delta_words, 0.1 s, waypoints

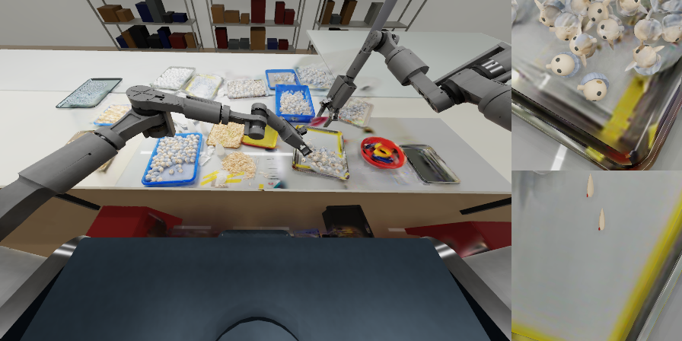R 349 484 622, -14 99 -2, -15 0 99, 74. L 227 482 446, 67 71 23, 32 0 -95, 75. Base. Head 0 57. Camera 618, 1 84 54, 100 -1 0

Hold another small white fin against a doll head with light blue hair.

done
